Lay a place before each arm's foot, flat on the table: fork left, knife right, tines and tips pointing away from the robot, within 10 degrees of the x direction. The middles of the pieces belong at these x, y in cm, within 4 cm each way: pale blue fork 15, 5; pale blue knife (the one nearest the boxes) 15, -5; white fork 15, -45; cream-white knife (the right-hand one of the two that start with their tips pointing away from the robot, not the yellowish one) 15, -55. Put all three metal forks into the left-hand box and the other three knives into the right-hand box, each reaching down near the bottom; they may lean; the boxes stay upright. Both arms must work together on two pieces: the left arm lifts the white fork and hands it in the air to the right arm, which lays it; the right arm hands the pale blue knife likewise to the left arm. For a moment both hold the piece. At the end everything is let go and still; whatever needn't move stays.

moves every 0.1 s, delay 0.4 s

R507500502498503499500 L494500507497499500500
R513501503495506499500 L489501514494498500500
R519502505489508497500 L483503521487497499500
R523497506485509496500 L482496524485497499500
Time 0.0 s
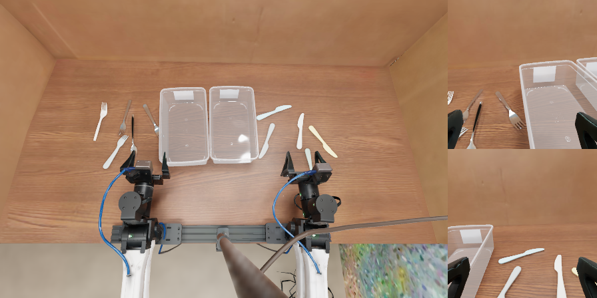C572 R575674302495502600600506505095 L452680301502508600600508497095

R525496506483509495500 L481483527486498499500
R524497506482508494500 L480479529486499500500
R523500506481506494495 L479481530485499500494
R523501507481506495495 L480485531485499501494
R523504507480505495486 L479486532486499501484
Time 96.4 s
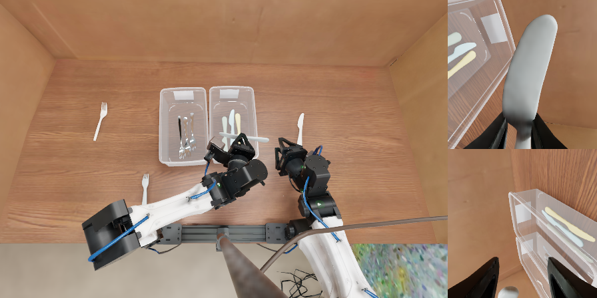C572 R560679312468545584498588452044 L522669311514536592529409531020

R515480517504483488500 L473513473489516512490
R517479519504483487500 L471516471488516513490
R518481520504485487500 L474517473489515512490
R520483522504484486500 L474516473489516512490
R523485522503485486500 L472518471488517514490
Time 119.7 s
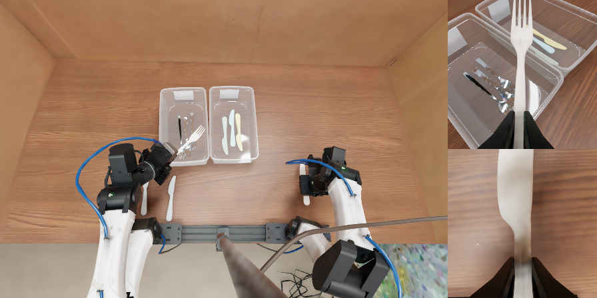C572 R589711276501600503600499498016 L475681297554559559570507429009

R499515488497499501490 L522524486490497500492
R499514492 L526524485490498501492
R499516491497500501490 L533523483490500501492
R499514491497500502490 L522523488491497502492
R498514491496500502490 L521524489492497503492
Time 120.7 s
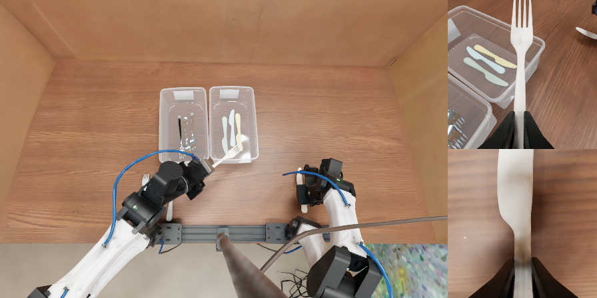C572 R588718271501600503600499501016 L503679285567556549557504418009

R498511491496500502490 L509516497496497503492
R498511491496501502490 L508515497496497503492
R497511491496501502490 L507514497496497503492
R497511491496501502490 L507513498496497503492
R497511491496501502490 L507512498496497503492
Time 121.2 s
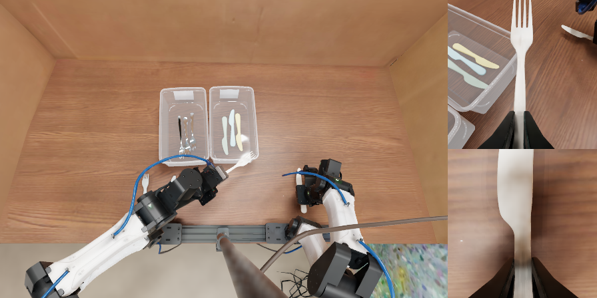C572 R588720271501600503600499502016 L511683281566560545555502417009

R497511491496501502490 L507510498497498502492
R497510491496501502490 L507508499498498502492
R497510491495501502490 L505507500498498502492
R497509492496501502490 L502508501497497502492
R497508492496501502490 L501506502498497501492
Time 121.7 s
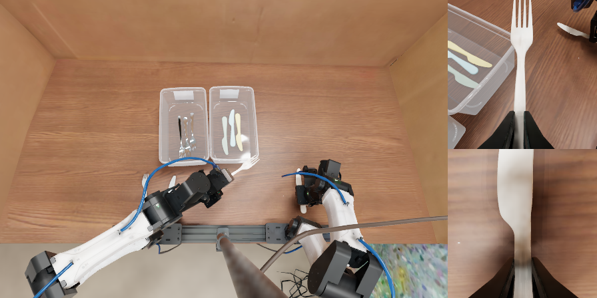C572 R588721271501600503600499502016 L514685280566561544555501416009

R498508492496501501490 L502505502498497501492
R498508492496501501490 L502506501498498501492
R498508492496501501490 L501506501498498502492
R498508492496501502490 L501507501498498502492
R497508492496501502490 L501507501498498502492
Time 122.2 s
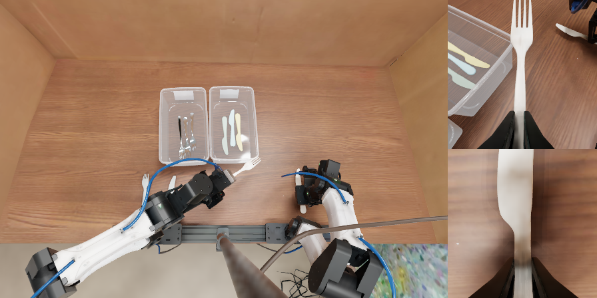C572 R588722271501600503600499502016 L515685279566561544555501416009

R497508492496501502490 L501507501497498502492
R498507492497501502490 L501507500497498502492
R498508492496501501490 L501507500497498502492
R498507492496501501490 L501507500498498502492
R498507492496501501490 L501506500498498502492
R498507492497501502490 L501506501498498502492
R498507492497501502490 L501507501497498502492
R497507492497501502490 L501507501497498502492
R497508492496501501490 L501506501497498502492
R498508492496501501490 L501506500498498502492
R498507492496501501490 L501507500498499502492
R498507492497501502490 L501507501497498502492
R498508492497501502490 L501507500497498502492
R497507492497501502490 L501507500497498502492
R497507492496501501490 L501507500497498502492
R498507492496501501490 L501507501497498502492
R498507492496501501490 L501507500497498502492
R498515492497501502490 L501507500498498502492
R498522492497501502490 L501507501498498502492
R496520489495501502490 L501507501497498502492
R496514487494501502490 L501507501497498502492
R497509490496501502522 L501507500497499502492
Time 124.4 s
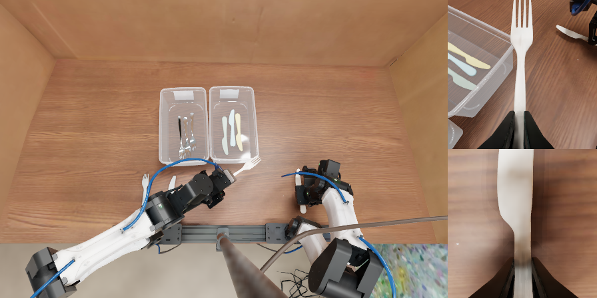C572 R589722272501600504600499502016 L515685280566561544555501417009

R497508491496501502522 L501507500497499502492
R497508490496501502517 L501507500497499502492
R497508490496501502500 L501507500497499502492
R497508490496501502500 L501507500498498502492
R497508490496501502500 L501507500498498502492
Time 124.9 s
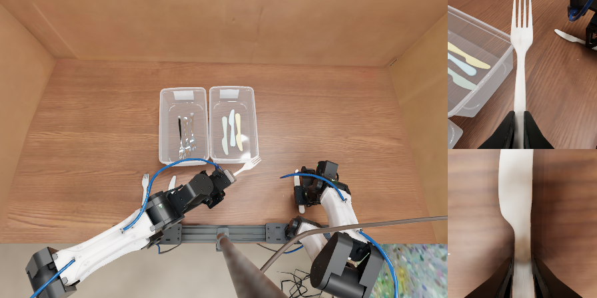C572 R589725271501600503600499502036 L515685280565561544555501417009

R497488490496501502500 L501507500497498502492
R497467490496502502500 L500507501497498502492
R499444500499508500500 L501507501497498502492
R504432514504513498500 L501507500497499502492
R500431514506520497500 L501507500497499502492
R494432513508524497500 L501507500497499502492
R487438514513525498500 L501507500497499502492
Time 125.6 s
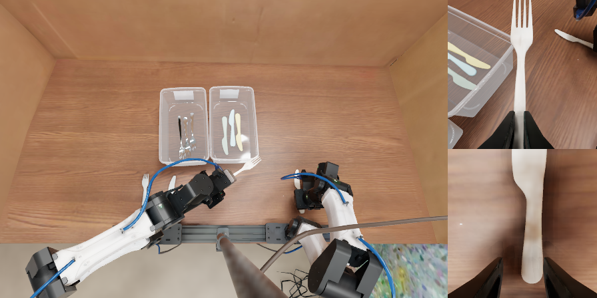C572 R587716267498600496600502501037 L515685280565561544555502417009

R482443516517526500500 L501507500498499502492
R470449518514527505500 L501505500
R459452521510529510500 L501505499
R456466520504528513505 L500505500
R457479519499528513505 L500505500
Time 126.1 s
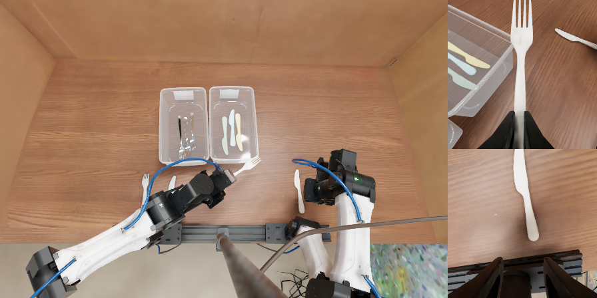C572 R584688271502600509598500479037 L515685280565562544555502417009

R458488516495527512500 L500505500
R469492512495522509500 L501505499
R469495513495521508500 L501505499
R465496515494520507500 L500505499
R458497519493520507500 L500505500
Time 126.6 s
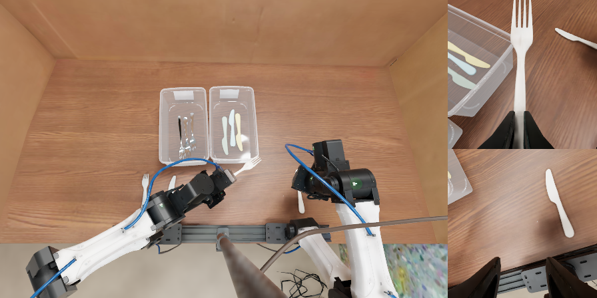C572 R567674278493598517590513458041 L515685280565562544555502417009

R467498515494517505500 L500505500
R467499514494518504500 L500505500
R464499515493518502500 L500505500
R458500519492519502500 L501505499
R469501514493516501500 L501505499
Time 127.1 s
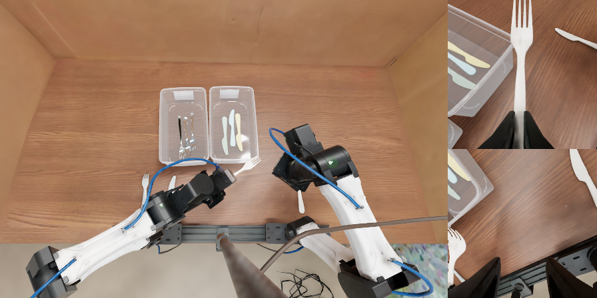C572 R554674283489599510579515441041 L515685280565562544555502417009

R468505511494516500500 L500505500
R465508510494515499500 L500505500
R462512510494515499500 L501505500
R471511509495513499500 L501505499
R480512503496510499500 L501505499
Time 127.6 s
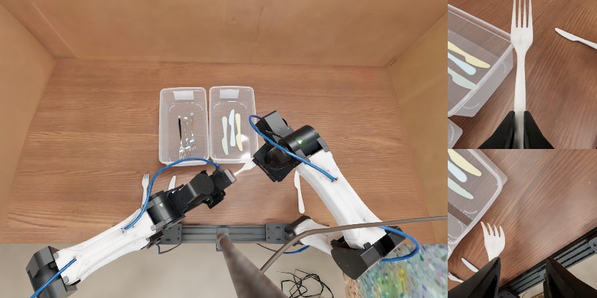C572 R541674288489599503568510428041 L515685280565562544555502417009

R485513500497507499500 L500505500
R487516497497505499500 L500505500
R490518496497504498500 L500505500
R494519494496503497500 L500505500
R496516495496502497500 L500505500
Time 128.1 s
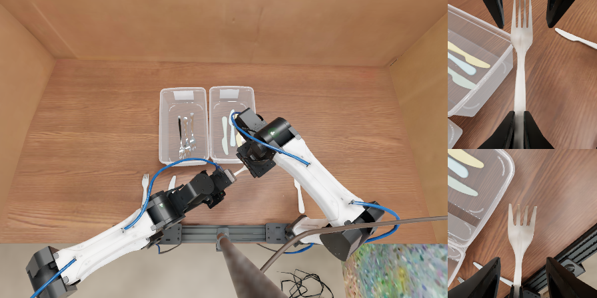C572 R531678290491600499560505420041 L515685280565562544555502417009

R497515496496502497500 L501505499
R496516496497502497500 L501505499
R495517495497502497500 L501505500
R496517494496501497500 L500505500
R498515496497501497500 L500505500
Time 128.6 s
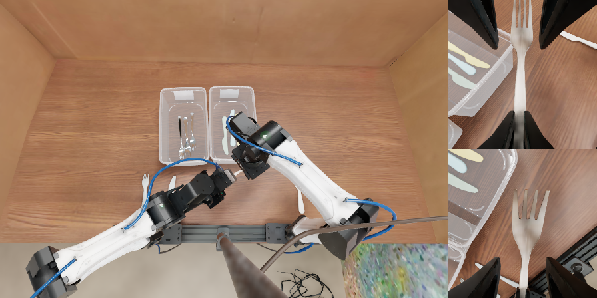C572 R528681290491600498558504419041 L515685280565562544555502417009

R498513497497501498500 L501505500
R499510497497501498500 L501505499
R499509497497501498500 L501505499
R499509497497501498500 L500505500
R499509497497501498500 L500505500
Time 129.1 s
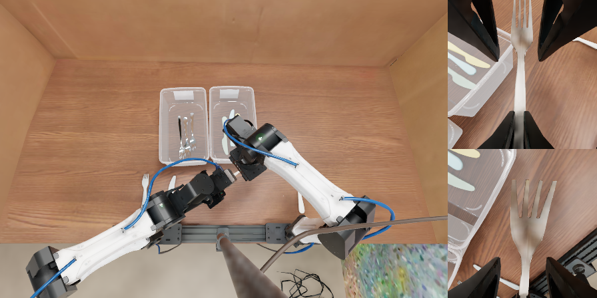C572 R527684289491600498558504419041 L515685280565562544555502417009

R499509497497501498500 L500505500
R499509497497501498500 L500505499
R499508497498501498500 L501505499
R499505498 L501505499
L500505500
L500505500
L500505500
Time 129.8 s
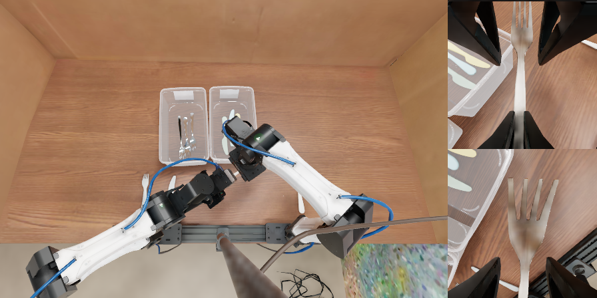C572 R527686288492600496558501418041 L515685280565562544555502417009

L500505500
L500505500
L501505499
L501505499
L500504500
L500504500
L500504500
L500504500
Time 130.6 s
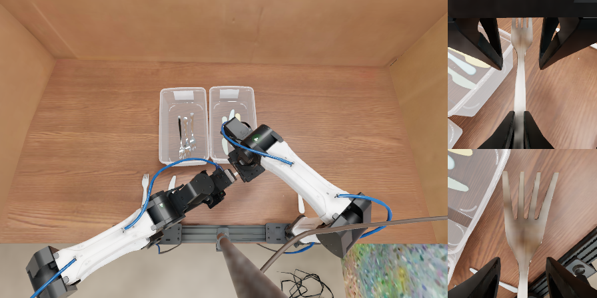C572 R526686288493600496557501418041 L515685280565562544555501417009

L500504500
L500504500
L500503500
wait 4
R501504501
R500508501
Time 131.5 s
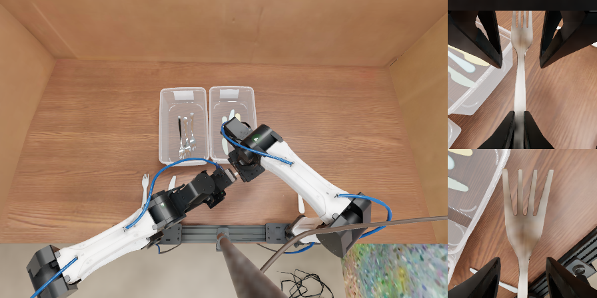C572 R526686288493600496557501418041 L515686280564563544556501417009

R501507500499500499460
R501503500499500499460
R501500500500500500483
R501500500500500500489
R501500500500500500489
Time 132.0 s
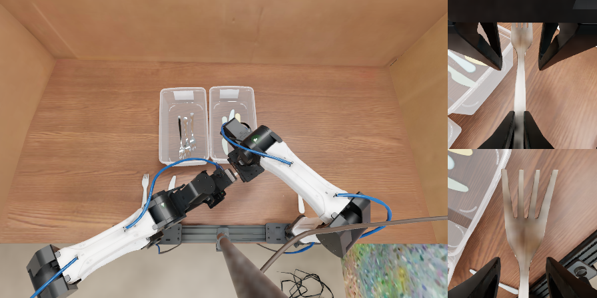C572 R526688288493600496557501418017 L515686280564563544556501417009

R501500500500500500489
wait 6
L500500500500500499524
L500500500500500499524
L500500500500500500517
R500498501
R500498501
R500498501
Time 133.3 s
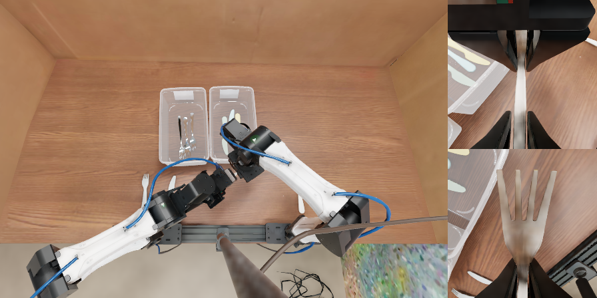C572 R526689288493600495557500418011 L515686280564563544556501417031

R500498501 L495495497
R500498501 L490490493
R509499498501497500490 L483479488
R517499495501495500490 L479471485501500497500
R518498494501494501490 L483473488502499496500
R525497494502488502490 L482473488502500497500
R531499491501483501490 L478475486
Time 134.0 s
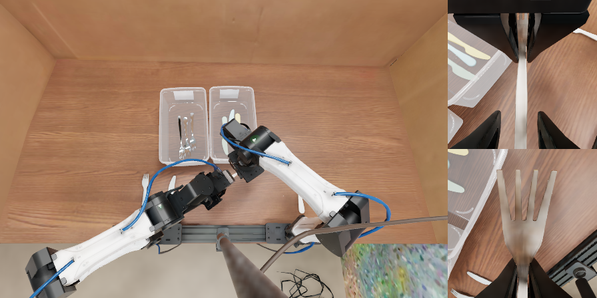C572 R527689287493600495558499418011 L511685277562566543556501417032

R528500491501483501490 L482478489
R529503490501479501490 L487480492501499497500
R534507488500476501490 L488484493
R528505490500480501490 L491491495
R527508490501477501490 L496493498
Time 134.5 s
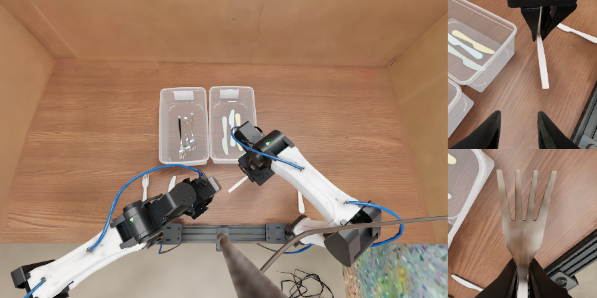C572 R537690285494600494567500425011 L502674271564563544556501417032

R529513489501475501490 L499497500
R525512491501479501490
R522516494501477501490
R523522495502475502490
R519519494501480501490
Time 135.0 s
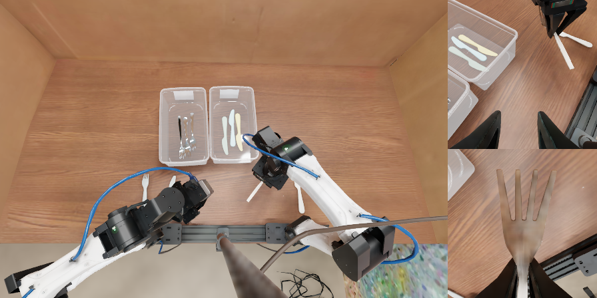C572 R549694280495599491582499443011 L499670269565562544556500417032

R517522494501478501490
R515528497502476501490
R513523496501480500490
R509523496500480500490
R506524499501481501490
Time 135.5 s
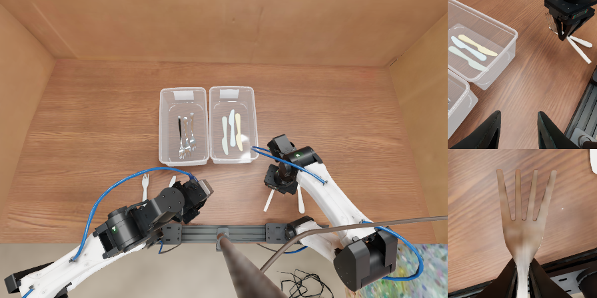C572 R558702277496599491593500464011 L499670269565562544556500417032

R506526497500482500490
R506520496498486500490
R504516497498488500490
R502515499499491500490
R501514498499492500490
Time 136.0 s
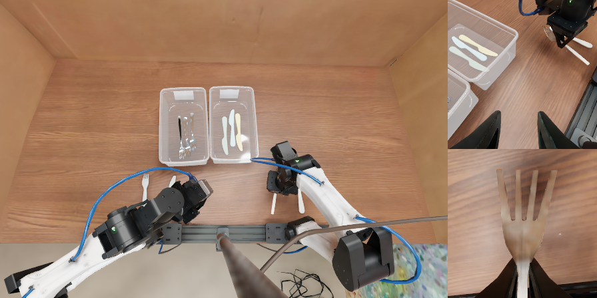C572 R561714277498600492599501486011 L499670269565562544557500418032

R501512498499494500490
R501509498499495500490
R501509498499496500490
R501509498
R500510498
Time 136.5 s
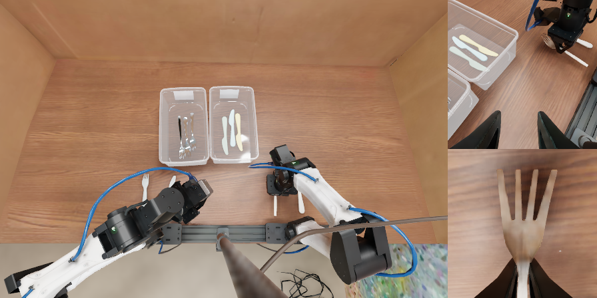C572 R562719276499600491600501497011 L499670269565562544557500418032

R500510499
R500507498
R500504498
R500502499
R500502499
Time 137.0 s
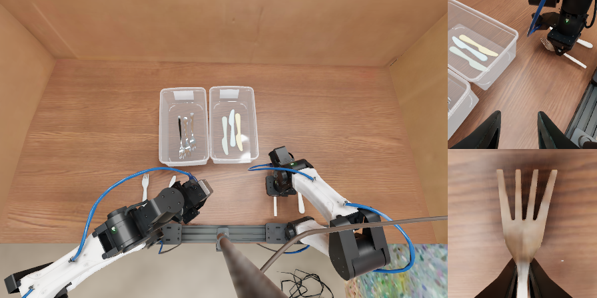C572 R562723276499600492600501500011 L499670269565562544557500418032

R500502499
R500502499
R500502499
R500502499
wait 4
R500500500500500500522
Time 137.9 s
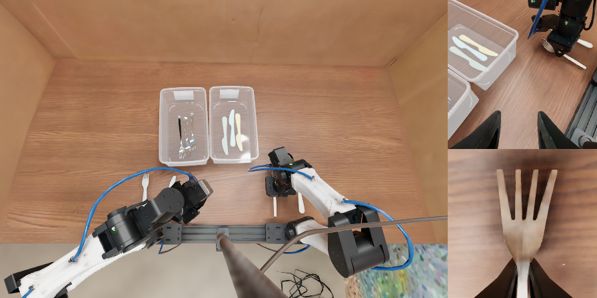C572 R562723276499600491600501500011 L499670269565562544557500418032

R500500500500500500522
R500500500500500500516
hold
hold
hold
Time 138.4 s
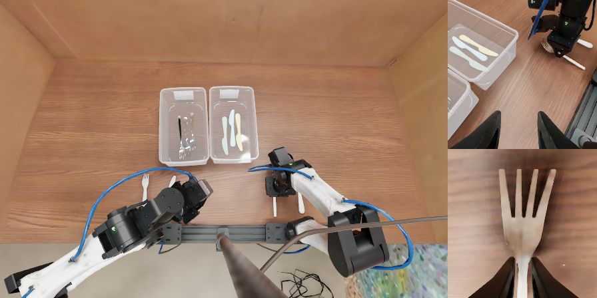C572 R562724276499600491600501501032 L499670269565562544557500418032

R500490500
R500480500
R499461503
R496444512505500502500
R495446516507500502500
R495456515507500502500
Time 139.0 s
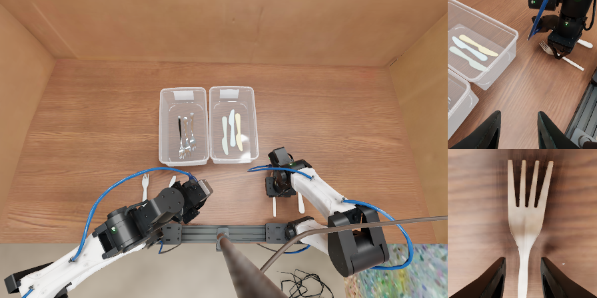C572 R563723273501599486600500501032 L499670269565562544557500418032

R497474510505500502500
R497484508505500501500
R498490506504500501500
R498490505504500501500
R498490506504501501500
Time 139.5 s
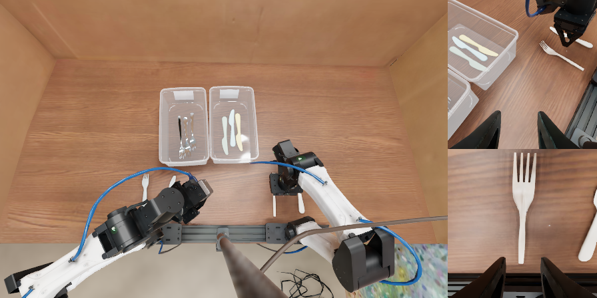C572 R563706275500599488600500501032 L499670269565562544557500418032

R498490505503501501500
R499491505503501501500
R498491506503501501500
R498491506504500501500
R498491506504500501500
R498491506504500501500
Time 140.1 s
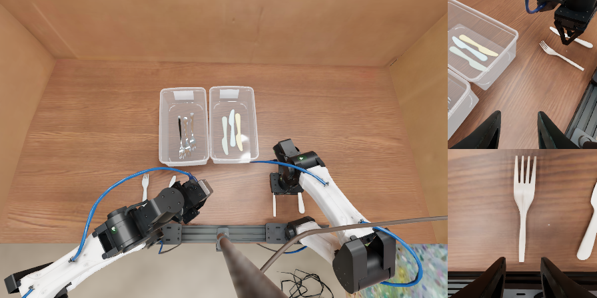C572 R563706275500599488600500501032 L499670269565562544557500418032

R498491506504500501500
R498491506504501501500
R499492505
R499495503
R500497501
R500497502
R500497501
R499497501
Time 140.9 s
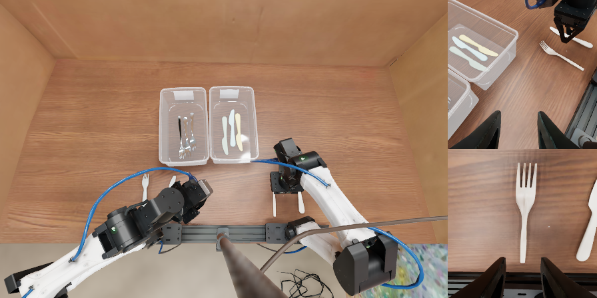C572 R562704276499600491600501501032 L499670269565562544557500418032

R499497501
R500497502
R500497502
R500497501
R500497501
R500497501
R500497501
R500497501
R499497502
R499498502
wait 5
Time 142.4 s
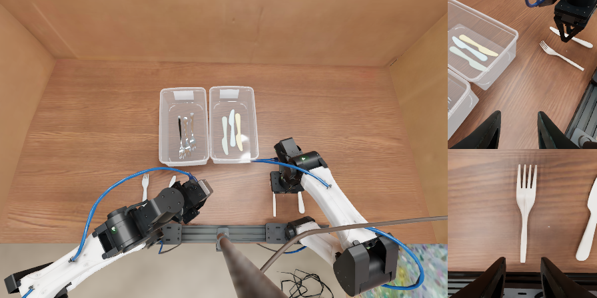C572 R562704276499600492600501501032 L499670269565562544557500418032

hold
